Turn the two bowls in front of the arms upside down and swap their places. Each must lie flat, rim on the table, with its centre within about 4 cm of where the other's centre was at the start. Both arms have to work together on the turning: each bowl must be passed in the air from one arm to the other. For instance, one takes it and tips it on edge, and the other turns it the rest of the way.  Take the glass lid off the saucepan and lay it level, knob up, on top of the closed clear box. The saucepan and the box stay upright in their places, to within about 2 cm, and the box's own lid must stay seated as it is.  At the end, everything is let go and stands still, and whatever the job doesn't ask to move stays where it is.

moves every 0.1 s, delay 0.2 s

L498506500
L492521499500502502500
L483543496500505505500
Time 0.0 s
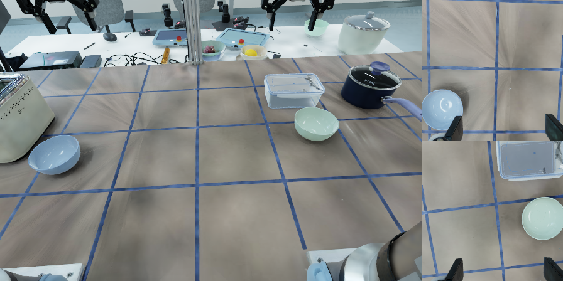C547 R544554386499600500600501493087 L420549381502600507600497507087

L473569490500508508500
L465592481500511510500
L459610470499514512500
L455620457499515514500
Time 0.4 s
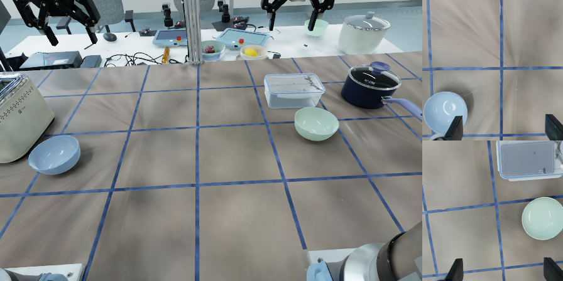C547 R544554386499600500600501493087 L418556381500600507600500505087

L465594462499512511500
L466592453498512511500
L468587446498512511500
L469585440497512511500
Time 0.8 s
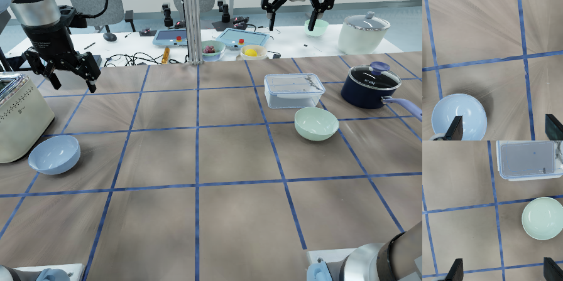C547 R544554386499600500600501493087 L407585372490599506599511492087

L473575440497511510500
L479558450498509508500
L487537466498506505500
L492521479499503503500
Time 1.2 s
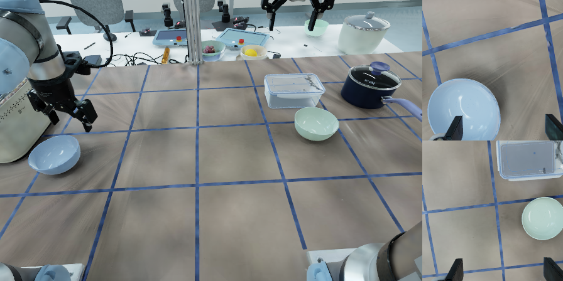C547 R544554386499600500600501493087 L401603361483598505597518483087

L496511489
L498505495
L499502498
hold
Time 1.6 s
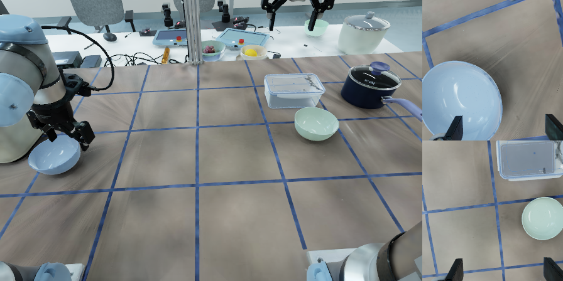C547 R544554386499600500600501493087 L398612352479598505595522478087

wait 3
R505502505
R519507519500498500500
R542514540500496500500
R571524562500493500500
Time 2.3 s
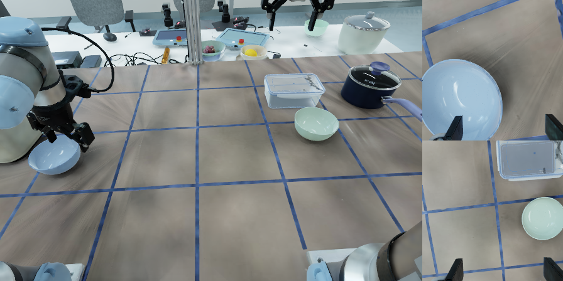C547 R544554386499600500600501493087 L398612352478598505595522479087

R602535580500490500500
R588531566500492500500
R611540571500490499500
R585530551501493499500
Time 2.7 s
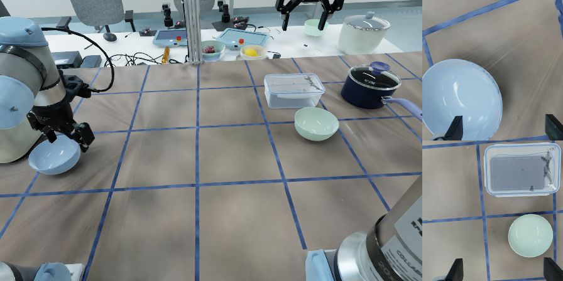C547 R558559399499600500600501498087 L398612352478598505595522479087

R611540556501491499500
R587531541501493500500
R615543544500491500500
R590534532500493500500
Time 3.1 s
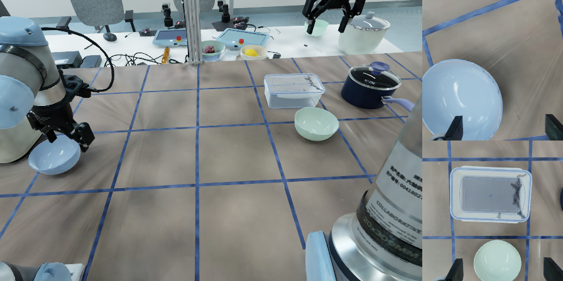C547 R581567414499600500600501505087 L398612352478598505595522479087

R615545532500492500500
R631552528500491499500
R608543521500493499500
R614546515500492499500
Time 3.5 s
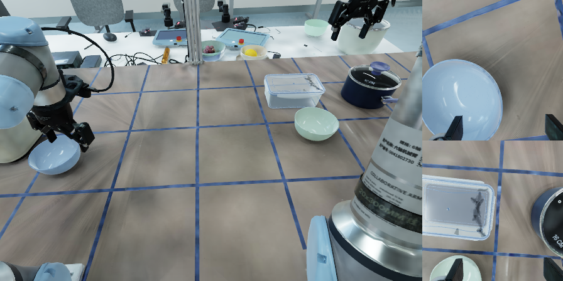C547 R606577424499600500599501512087 L398612352478598505595522479087

R604543509500493500500
R587536505500494500500
R562526502500496500500
R538516501
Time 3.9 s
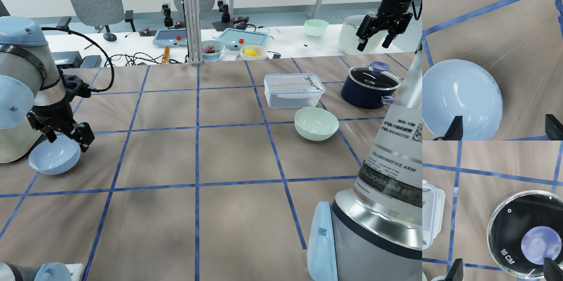C547 R633588429500600500598500518087 L398612352478598505595522479087

R520509500
R510504500
R505502500
R503501500
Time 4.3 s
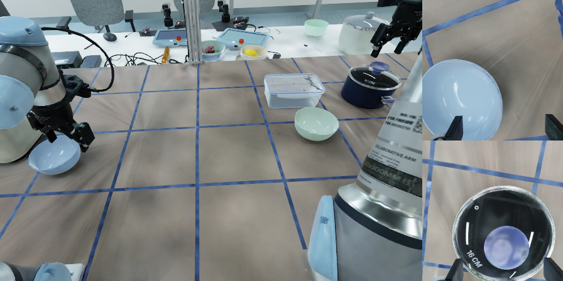C547 R645593429500600500598500521087 L398612352478598505595522479087

hold
hold
hold
hold
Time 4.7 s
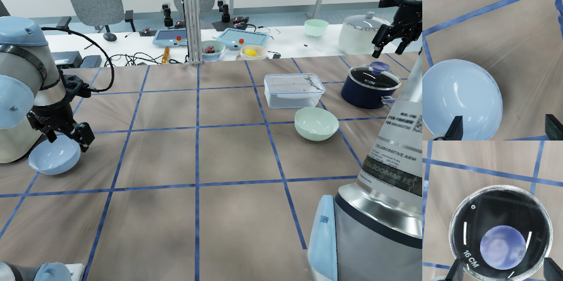C547 R646593429500600500598500521087 L398612352478598505595522479087

hold
R500504501500500500493 L499506500500500500460
R500509502500500500493 L497512500500500500460
R501512502500500500493 L497516499500500500460
R501516502 L496519499
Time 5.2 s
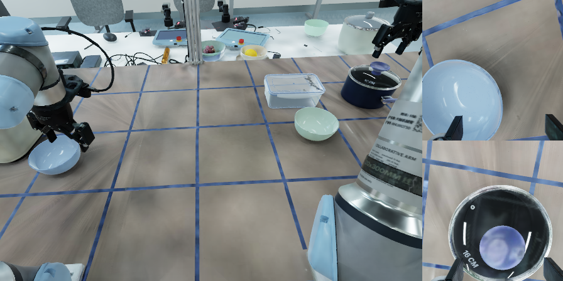C547 R646593429500600500598500521087 L398613352478598505595522479087

R500519502 L496521499500500500460
R500519501 L496521500500500500470
R500520501 L495522500500500500481
R499520500 L495522500500500500480
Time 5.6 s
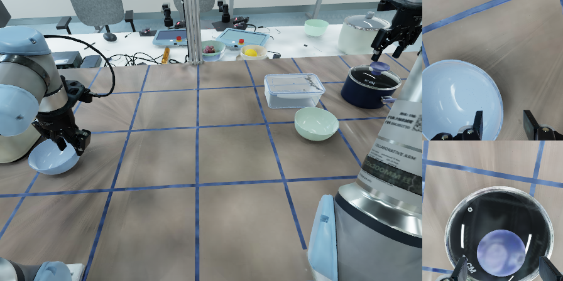C547 R646597430500600500598500521080 L397617352478598505595522479047

R499519500 L495521500500500500492
R499517500 L496518500
R499515500 L496516500
R499511500500500500460 L498511500500500500472
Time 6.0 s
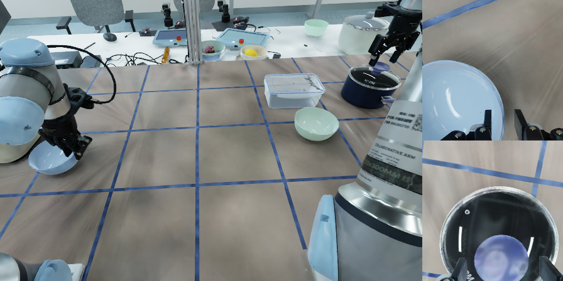C547 R646601430500600500598500521080 L396622352478597505595522479028

R499507499500500500460 L498507500500500500472
R499505499500500500460 L499504500500500500472
R499503499 L499502500
R499502499500500500460 L500501499500500500486
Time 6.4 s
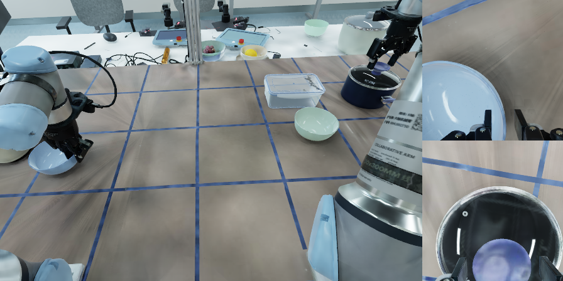C547 R647604430500600500598500521076 L395625352478597505595522479021

R499501499500500500460
R499501499499500500460
R499501499499500500460
R499491499 L500491499
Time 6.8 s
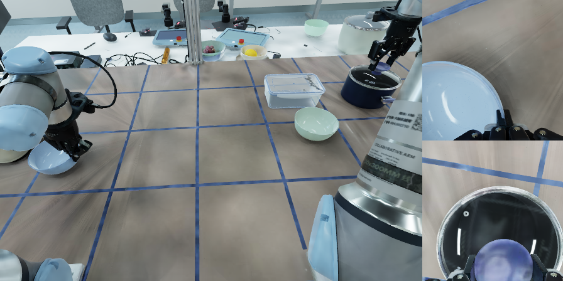C547 R646604430500600500598500521062 L395625352478597505595522479003

R499481499 L500481499
R494473500 L504472500
R489465500 L508465502
R473460501 L522462504
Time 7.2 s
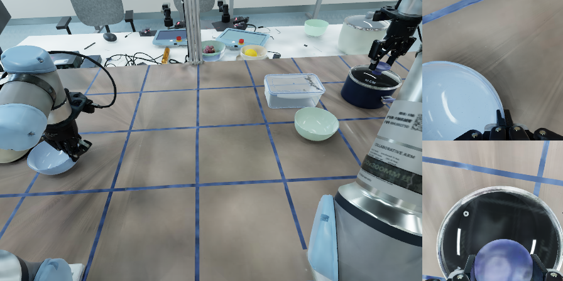C547 R646603430500600500598500521062 L395624352478597505595522479003

R458458501 L536460505
R450460501 L542461505
R447462501 L545463505
R453472500 L539473505
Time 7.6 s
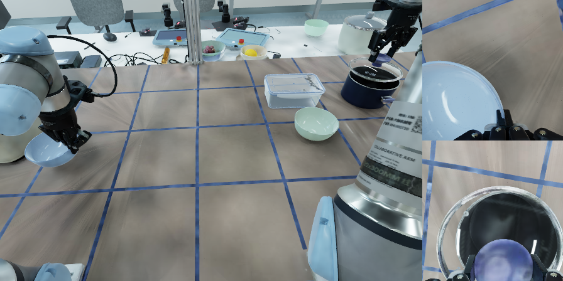C547 R643596430500600499598500521062 L398616352479598505595522479003

R460482500 L532483504
R467491499 L526491503
R472496499 L521496503
R474499499 L519499502
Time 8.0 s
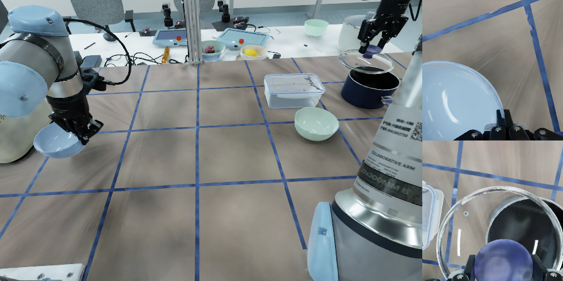C547 R630588430500600500598500521062 L409608354478598505595522479003

R475500500 L518500502
R475501500 L518501502
R475501500 L518501503
R475501500 L518501503
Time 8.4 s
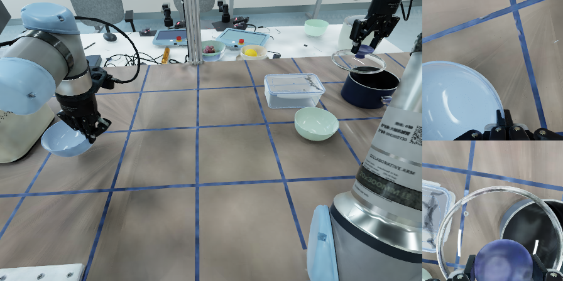C547 R623588430500600499598500521062 L414608354478598505595522479003

R475501500 L518501503
R475501500 L518501503
R476501500 L518501502
R476501500 L518501502
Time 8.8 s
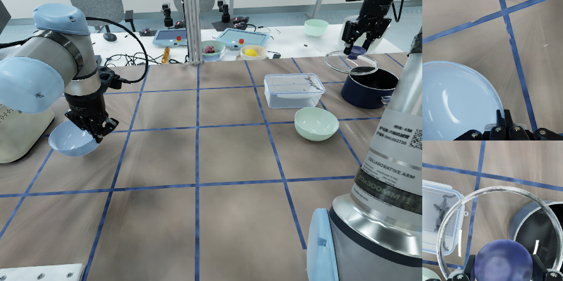C547 R617588430500600499598500521062 L418609355478598505595522479003

R476501500 L518501502
R475501500 L518502502
R475501500 L517502503
R475501500 L517502503
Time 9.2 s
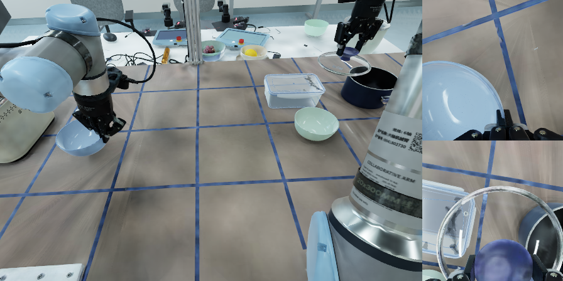C547 R612589430500600499598500521062 L423609355478598505595522479003

R475501500 L518501503
R475501500 L518501503
R476501500 L518501502
R476501500 L518501502
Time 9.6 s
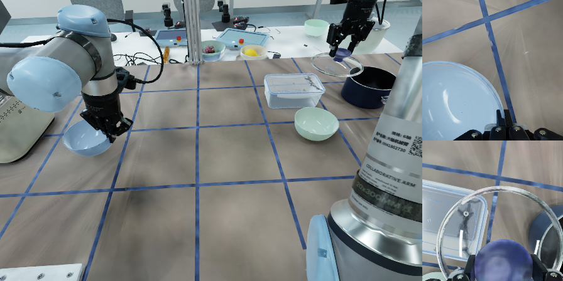C547 R606590430500600499598500521062 L427610356478598505595522479003

R476501500 L518501502
R475501500 L518501502
R476501500 L518502503
R475501500 L518502503
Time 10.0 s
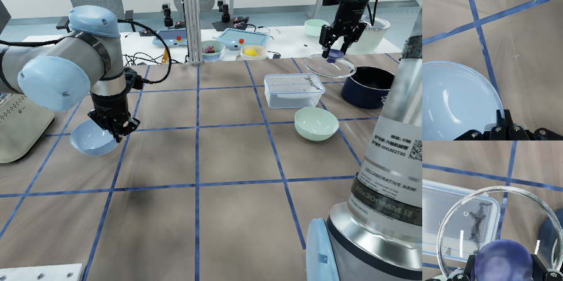C547 R600591430500600499598500521062 L431610357478598505595522479003

R476501500 L518502503
R475501500 L518502502
R476501500 L517502502
R476501500 L517502502
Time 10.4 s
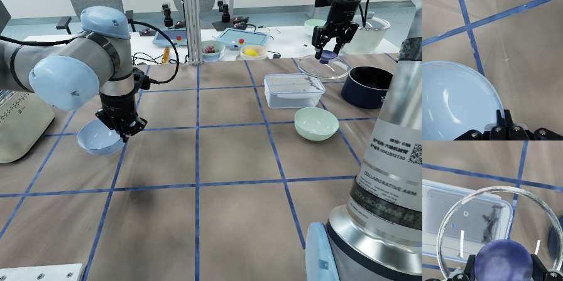C547 R594592430500600499598500521062 L435611357478598505595522479003

R476501500 L517503502
R475501500 L517504503
R476501500 L517504503
R476503500 L516506502
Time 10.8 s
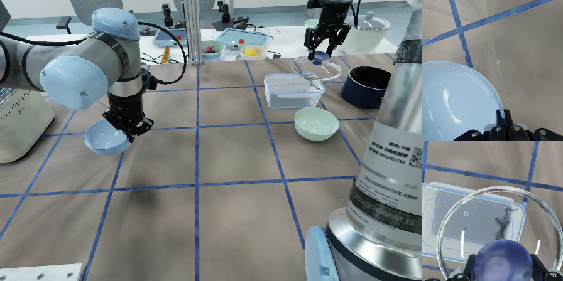C547 R589592430500600499598500521062 L439612358478598505595522479003

R476504500 L516508502
R476506500 L515509502
R477507500 L514510502
R479511500 L512511502
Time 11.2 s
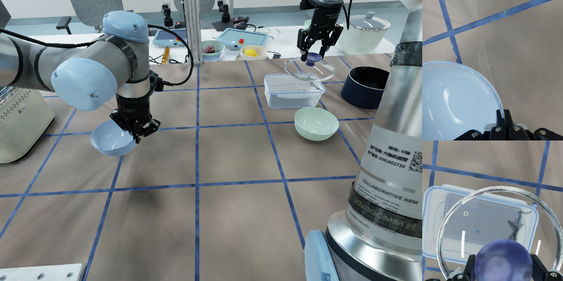C547 R583593430500600499598500521062 L443614358478598505595522479003

R481514499 L511513502
R483517499 L510514502
R484517499 L509514502
R488519500 L507515502
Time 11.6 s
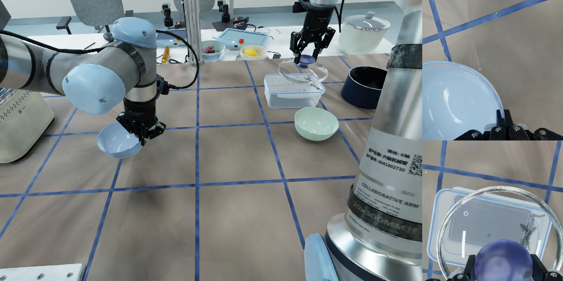C547 R578595430500600500598500521062 L446616358478597505595522479003

R490521500 L505516502
R493523500 L503516501
R494523500 L502517500
R496520499 L502515500
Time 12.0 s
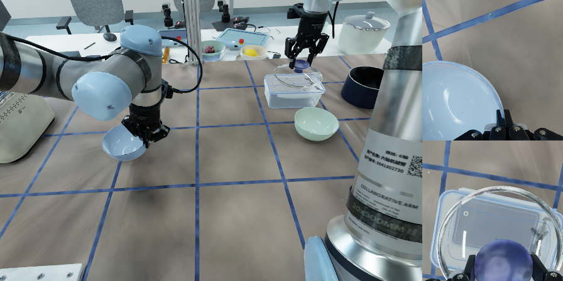C547 R575600430500600500598500521062 L448620359478598505595522479003

R498517499 L501514500
R499511499 L501509500
R499507499 L501506500
R499504500500500500526 L501503500500500500540
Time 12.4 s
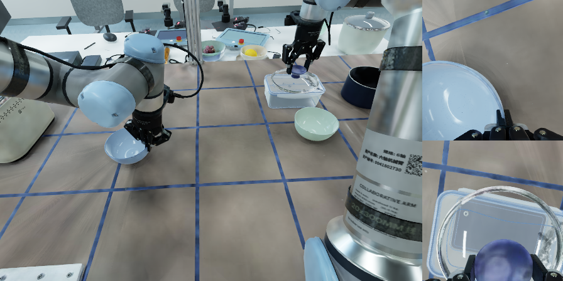C547 R574605430500600500598500521062 L448624359478597505595522479003

R499502500500500500526 L500501499500500500540
R499501500500500500526 L500501499500500500540
R499501499500500500526 L500500499499500500540
R499493499500500500526 L500493500500500500539
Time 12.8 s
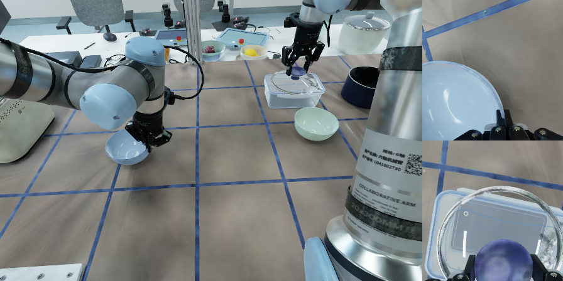C547 R574606430500600500598500521062 L448625359478597505595522479009

R500485500500500500512 L500485500500500500524
R500471500 L500471501500500500512
R500458501 L501459501500500500513
R500463501 L501465501
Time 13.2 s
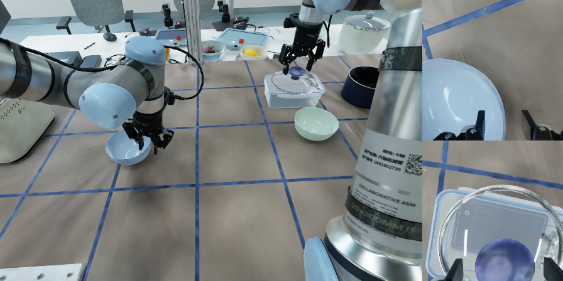C547 R573606430500600499598500521087 L448624359478597505595522479047

R500472500 L501474501
R500482500 L501484501
R501489500 L500491501
R501493500 L500495501
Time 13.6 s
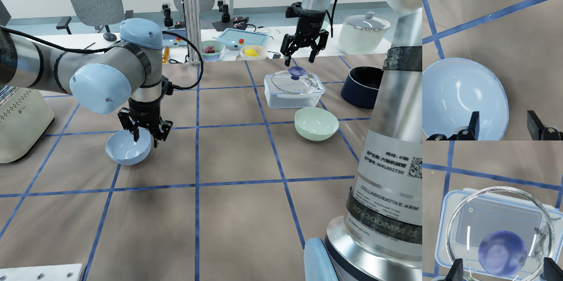C547 R573598430500600499598500521087 L448616359478597504595522479055

R501495501 L500497501
R501496501
R501498501
hold
